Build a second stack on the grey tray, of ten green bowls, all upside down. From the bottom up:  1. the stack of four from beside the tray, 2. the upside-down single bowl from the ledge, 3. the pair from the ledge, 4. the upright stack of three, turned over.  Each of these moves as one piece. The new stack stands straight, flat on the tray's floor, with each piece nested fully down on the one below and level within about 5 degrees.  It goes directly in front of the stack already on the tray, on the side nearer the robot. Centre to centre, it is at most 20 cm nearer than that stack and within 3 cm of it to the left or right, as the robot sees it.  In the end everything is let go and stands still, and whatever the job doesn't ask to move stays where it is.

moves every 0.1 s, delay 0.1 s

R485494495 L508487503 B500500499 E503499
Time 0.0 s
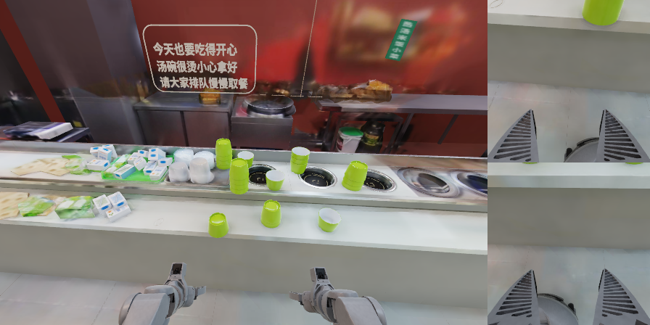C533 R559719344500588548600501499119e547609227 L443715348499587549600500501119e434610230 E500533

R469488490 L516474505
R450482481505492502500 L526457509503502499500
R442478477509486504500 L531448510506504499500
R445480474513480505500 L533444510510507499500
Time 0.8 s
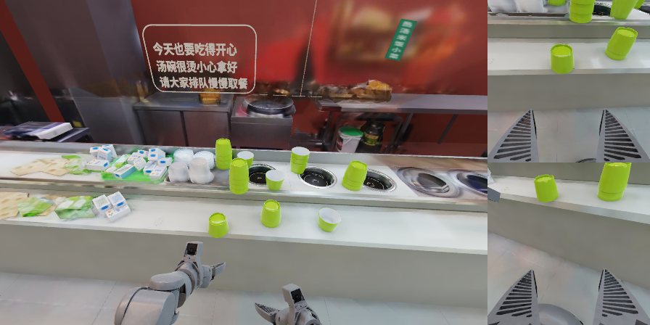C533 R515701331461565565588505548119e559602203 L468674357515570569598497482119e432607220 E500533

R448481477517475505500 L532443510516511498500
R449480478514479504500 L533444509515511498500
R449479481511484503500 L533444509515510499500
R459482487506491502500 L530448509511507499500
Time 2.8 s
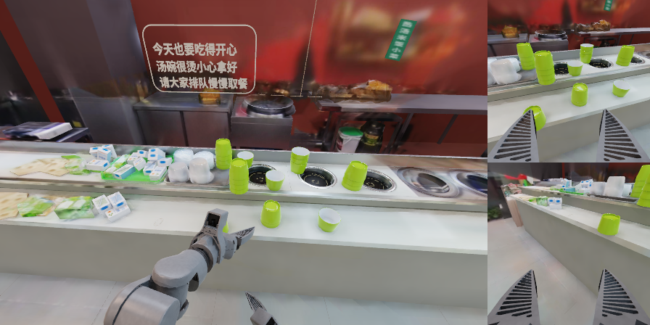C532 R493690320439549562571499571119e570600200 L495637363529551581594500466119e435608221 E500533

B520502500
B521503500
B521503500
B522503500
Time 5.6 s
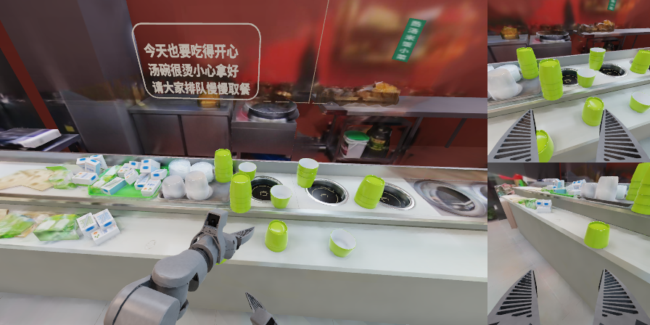C533 R493688324439549562570499571119e570598203 L495635367529551581594500466119e435605225 E500533

B522503500
B521504500
B521504500
B521504500
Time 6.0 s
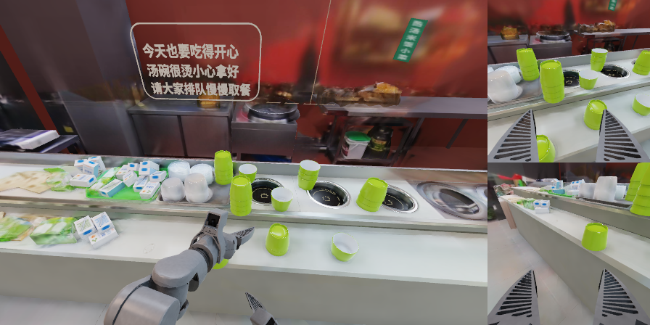C533 R492688322438549561570499571119e570598202 L494635365529551581594500467119e435605223 E500533

B522503500
B522503500
B522503500
B522503500
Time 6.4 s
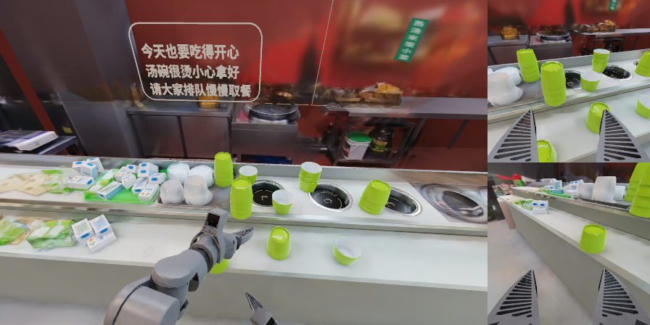C533 R491689321439549562571499570119e567599200 L493636364530551581594500465119e433606222 E500533

B522503500
B522503500
B522503500
B522504500
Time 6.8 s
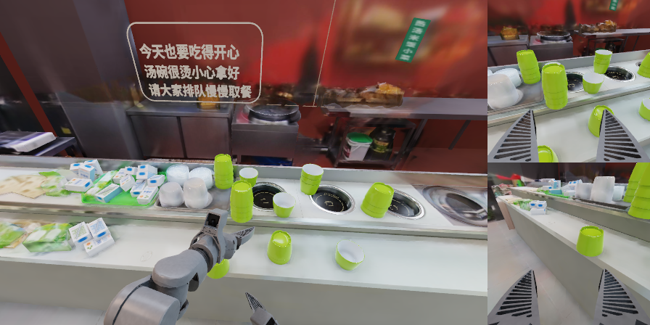C533 R489689322439549562571499570119e565599201 L492635365530551581594500465119e431606224 E500533

B522504500
B522504500
B522503500
B522503500
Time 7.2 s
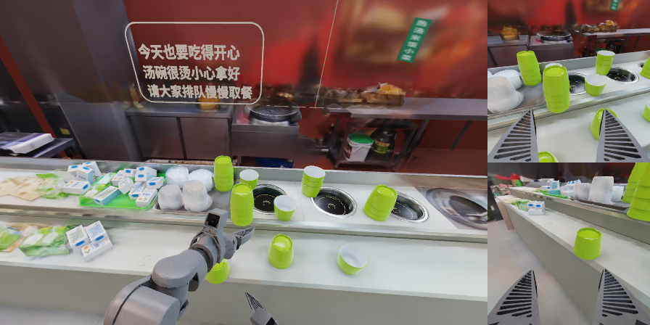C533 R491688322439549562570499571119e568598201 L493635365529551581594500466119e433606223 E500533

B521503500
B521503500
B521503500
B522503500
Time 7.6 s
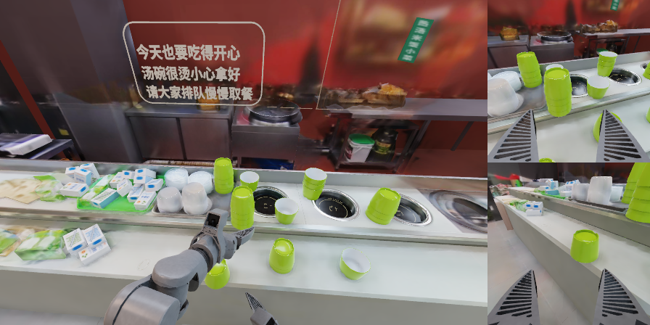C533 R492689321439549562570499571119e569599201 L494636364529551581594500466119e434607222 E500533

B522503500
B522504500
B522504500
B522504500
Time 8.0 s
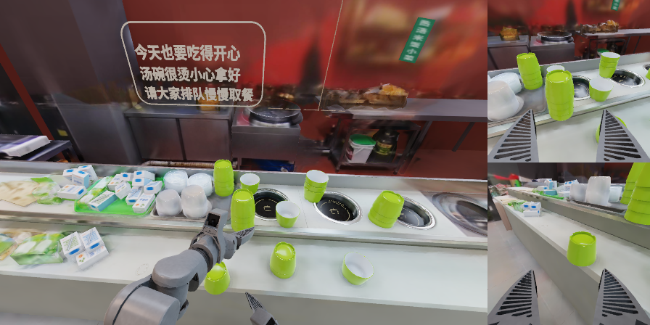C533 R493693322439549562571499571119e570603201 L495639365530551581594500466119e435610223 E500533

B522503500
B522503500
B522503500
B522503500
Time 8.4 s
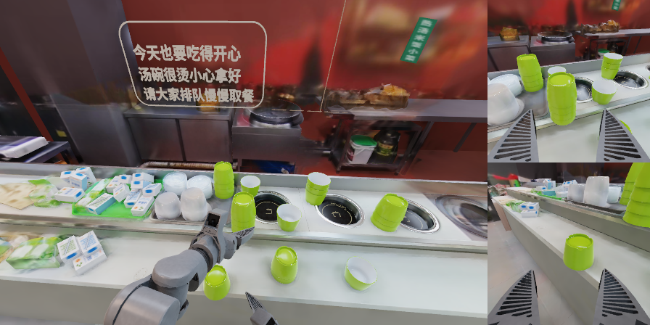C533 R493689322438549561570499572119e571599203 L495635365528551581594500467119e437606223 E500533

B522503500
B522503500
B521504500
B521504500
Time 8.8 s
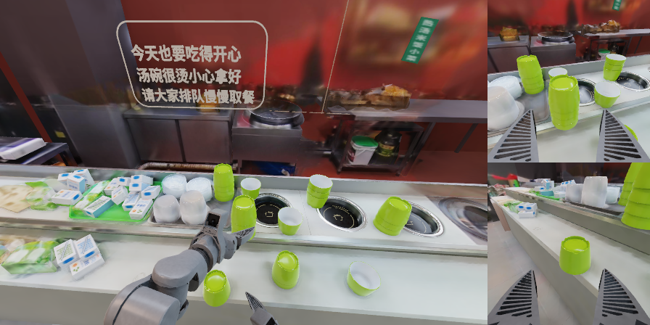C533 R492689322438549561570499571119e570599202 L494636365529551581594500467119e435606222 E500533

B521504500
B522503500
B522503500
B517503500
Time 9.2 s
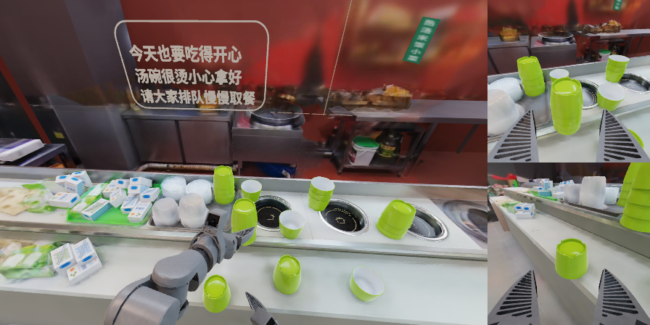C533 R492688321438549561570499571119e569599200 L493635364529551581594500466119e435606221 E500533

B512502500
B507502500
hold
hold
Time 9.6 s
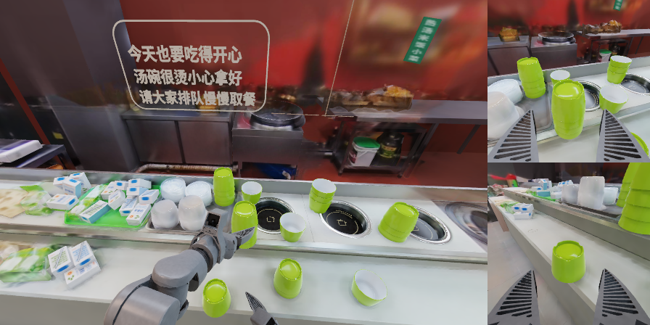C533 R493689321439549562570499571119e570600201 L495636364529551581594500466119e436607223 E500533

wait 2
L504504512
L509508524
L512513533
L513516537
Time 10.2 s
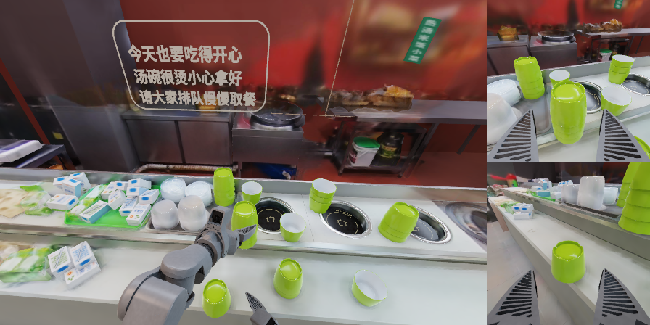C533 R493689321439549562570499571119e570600200 L498641373529551581594500466119e438608231 E500533

L513517536
L512516534
L510512526
L508508519
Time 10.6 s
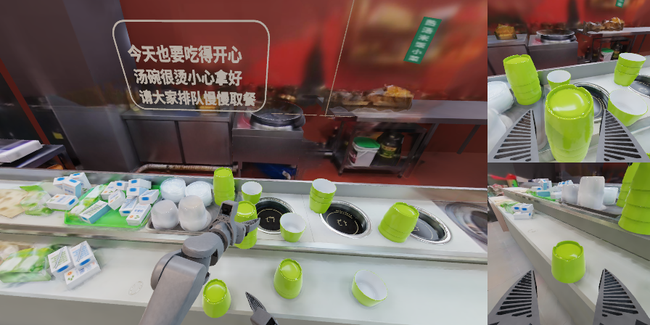C533 R493689321439549562570499571119e570600200 L501647384529551581594501466119e441610240 E500533

L505504509501500499460
L502500503500500499460
L501501500500500500476
L500502499500500500485
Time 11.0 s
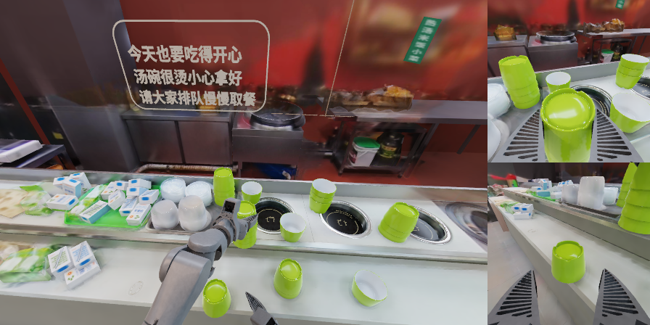C533 R493689321439549562570499571119e570600200 L503647387529550581594500466091e442610243 E500533

L500502499500500500485
L500502499500500500485
hold
hold
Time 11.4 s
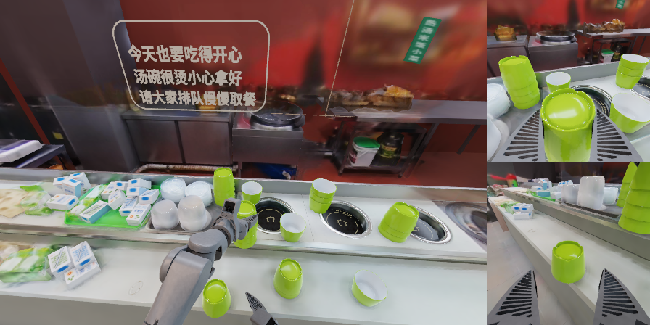C533 R493689321439549562570499571119e570600200 L503647387529550582594500466091e442610243 E500533

hold
hold
L499491500
L498480500
L493466506
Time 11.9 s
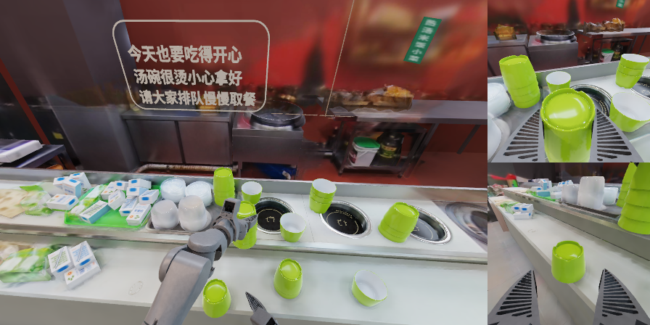C533 R493689321439549562570499571119e570600200 L502646386529552581594500466089e442610244 E500533

L488456513501498499460
L474454527502494499460
L465455538502492499460
L459469546502490500490
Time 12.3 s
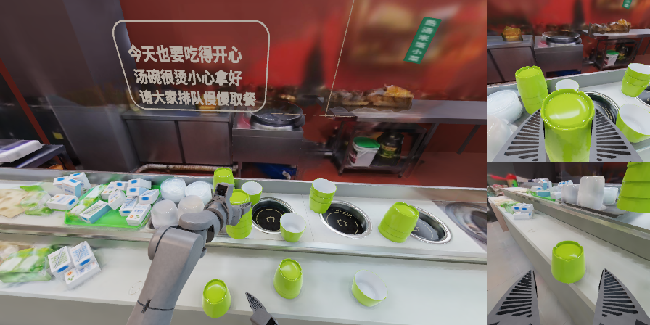C533 R493689321439549562570499571119e570600200 L491632394523552582596500473088e443609251 E500533

L458483550503490500490
L464505542502492500490
L470517535502494499490
L483521521501497499490
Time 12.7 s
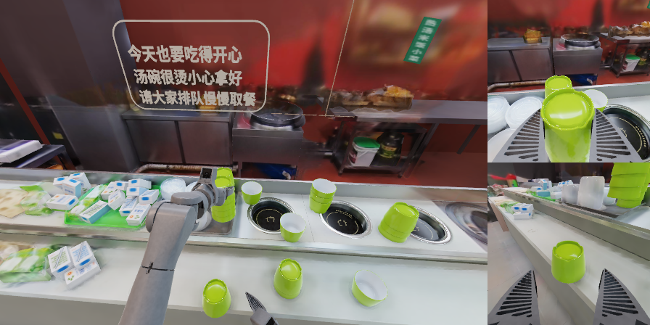C533 R493689321439549562570499571119e570600200 L475634410513551585599501485088e443607260 E500533

L493517512
L499506506
L498498503
L500494503
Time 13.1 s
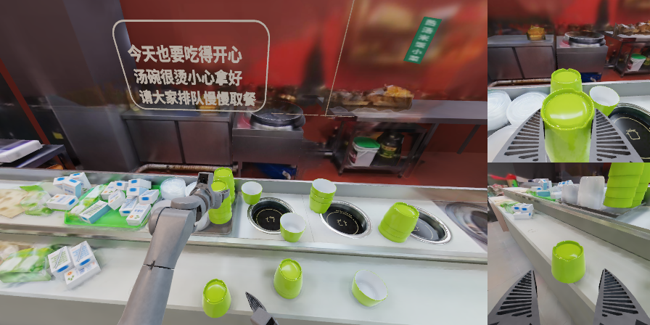C533 R493689321439549562570499571119e570600200 L473640412512551585599500486088e443607261 E500533

L500495503
L501495502
L501494502
L500495502
L500496502
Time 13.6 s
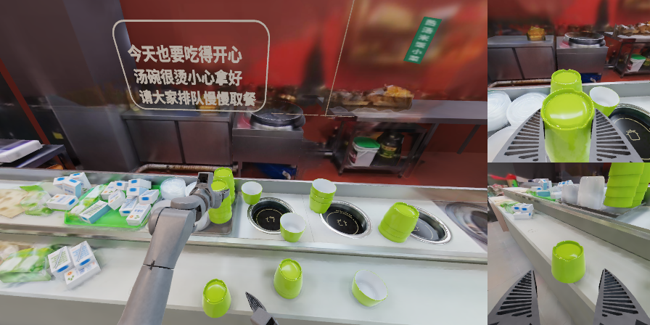C533 R493689321439549562570499571119e570600200 L474640413512551585599500486088e442607261 E500533

L500497501
L500498501
hold
hold
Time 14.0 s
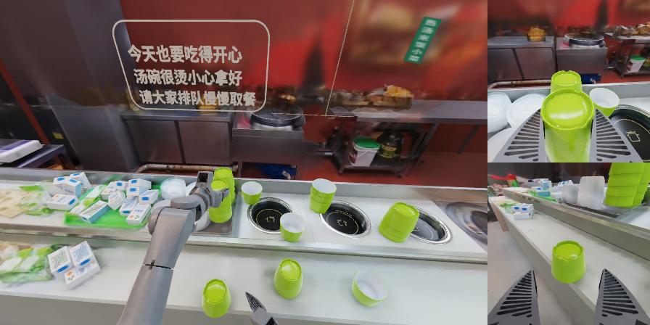C533 R493689321439549562570499571119e570600200 L474639413512550586599500486088e442607261 E500533

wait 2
L500506499
L499513498
L499519497
L500520497
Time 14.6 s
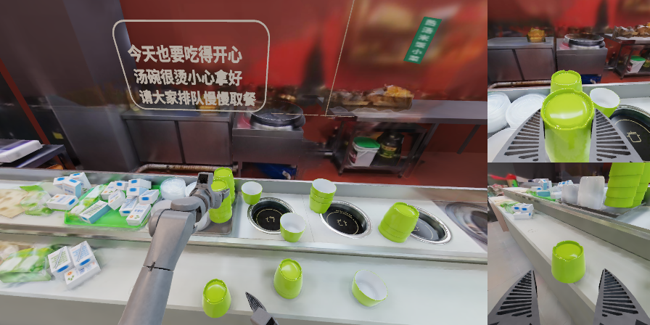C533 R493689321439549562570499571119e570600200 L473642413512550586599500486088e442607260 E500533

L500517498
L499514498
L499509498500500501533
L500505498500500501533
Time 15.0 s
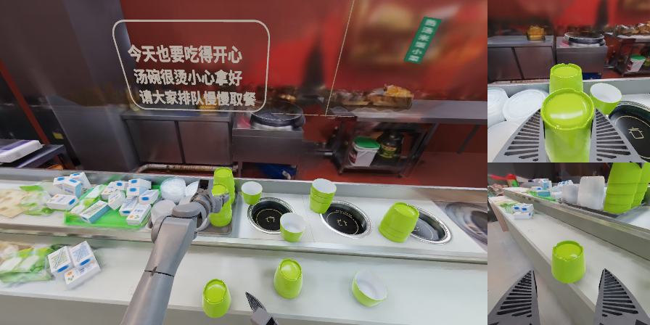C533 R493689321439549562570499571119e570600200 L473645413513549586599500485091e442607259 E500533

L500505498499500500530
L499506497499500500507
L499506497
L500506497
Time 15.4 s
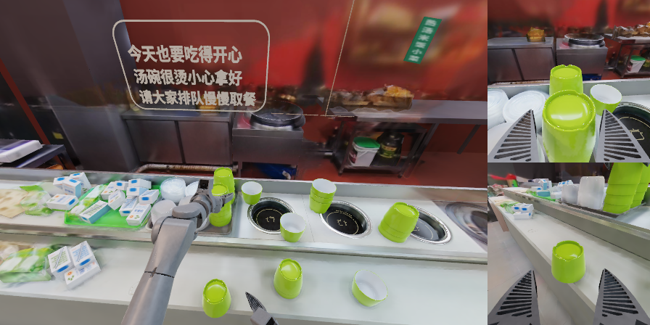C533 R493689321439549562570499571119e570600200 L473646413513549586599500485119e442607259 E500533

L500505498
L500503498
L500502499
hold
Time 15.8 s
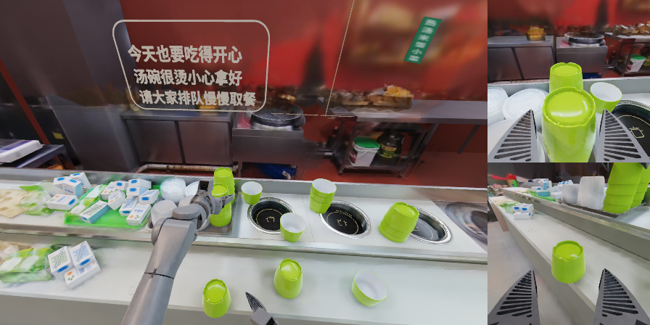C533 R493689321439549562570499571119e569600201 L473647413513549586599500485119e442608258 E500533

hold
R491504509 L497493487
R482508519 L494485474
R476512528 L486478460500503500500
R474515532 L479474452501507500500
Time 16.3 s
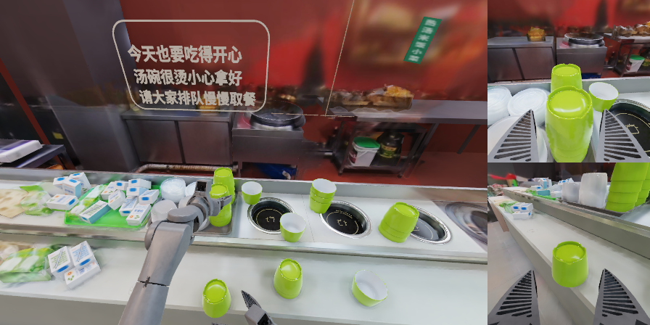C533 R486693326438550561570500571119e565603207 L471641404515549586599500483119e436607250 E500533

R474516531 L467473451503516499500
R475514531 L460474453504523499500
R481510525 L454474457506526500500
R486505519 L456476458506527500500
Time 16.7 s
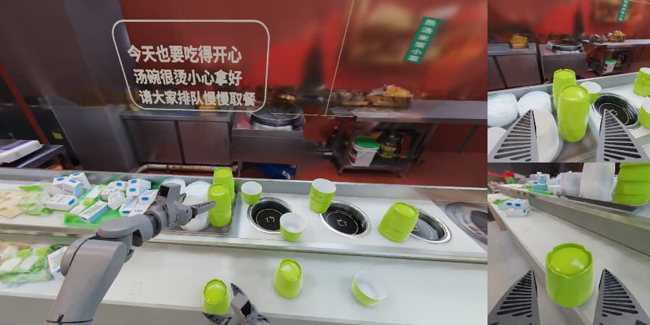C533 R477701335439550561571500571119e558607217 L456628385541542581590498456119e416601235 E500533

R492501511502499500460 L457481462504521501500
R497498506502499500460 L460482466503516500500
R499498503501500500476 L471486473501508500500
R499498502501500500485 L479490479
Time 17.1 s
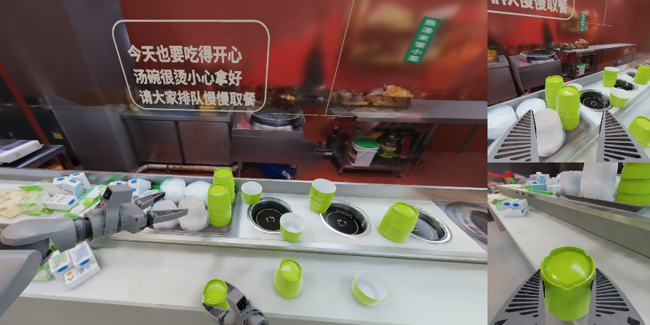C533 R476701337438549561570499571090e556607221 L439620372558538572577500437119e401590227 E500533

R499498502501500500485 L493495488
R499498502501499500485 L500500495
R499498502 L502499499
hold
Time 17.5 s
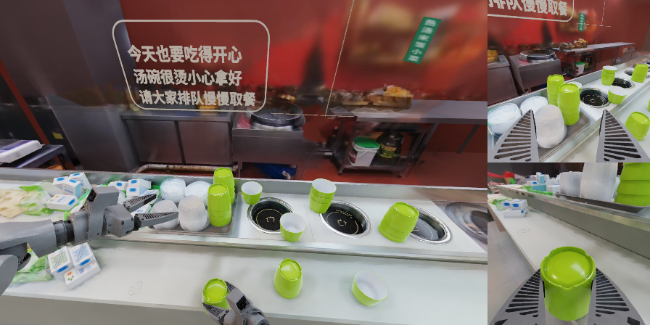C533 R476701338438549562570499571090e556607222 L437619369558539571577500436119e400588224 E500533

hold
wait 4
R500485501
R500470503
R502457508499502500490
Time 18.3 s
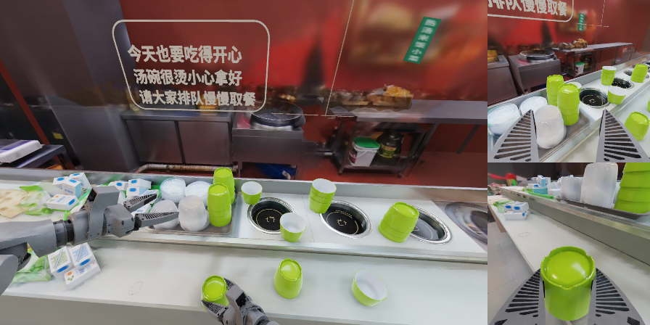C533 R474694339437548561569498572090e556607220 L438618369559539571577500436119e400588224 E500533

R504448515499503499490
R503443522499504500490
R503443526499505500490
R503444530500506500490
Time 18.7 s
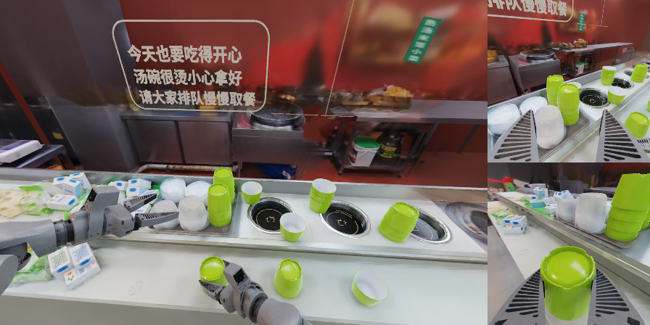C533 R475672347441549564573499569090e555606217 L438618369559539571577500436119e400588224 E500533

R501443533500506500490
R499442535500506500490
R499441538500506501490
R499442539500506501490
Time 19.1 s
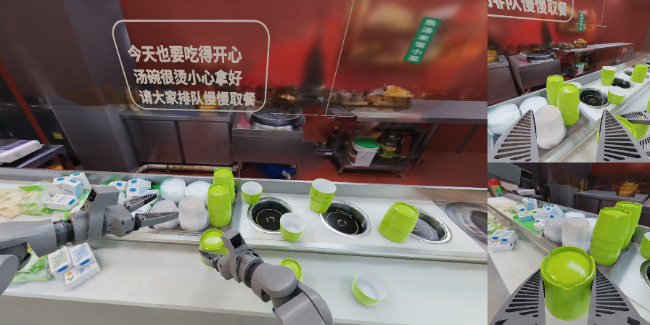C533 R475647363447550569579498562090e547606227 L438618369559539571577500436119e400588224 E500533

R498443541500506501490
R498444544501506501490
R498445546501506500490
R498449549501506500490
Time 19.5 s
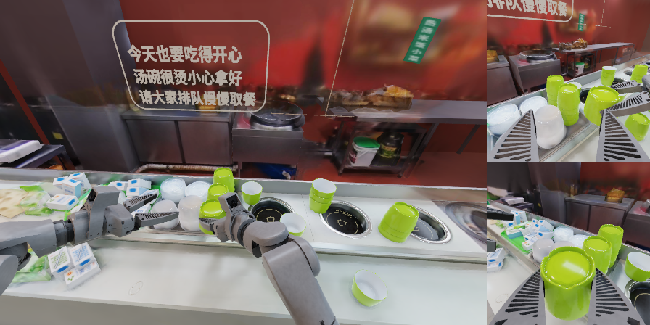C533 R474628378452549572583498556090e539605241 L438618369559539571577500436119e400588224 E500533

R498452552501506501490
R500467558500506501490
R500480562500505500490
R497499553
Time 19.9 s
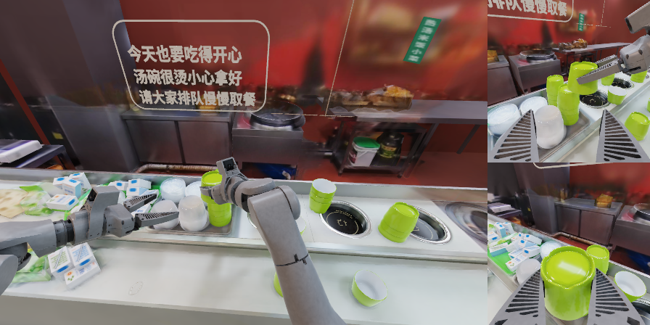C533 R474617400458550576587498549090e531599260 L438618369559539571577500436119e400588224 E500533

R495510544
R498519527e508497519
R499518515e511502510
R503512507
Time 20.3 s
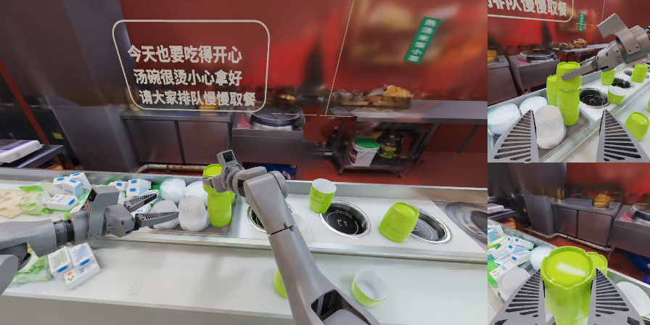C533 R473623412458549576587498549090e530595270 L438618369559539571577500436119e400588224 E500533

R500503502
hold
hold
hold
R500507500499501502490
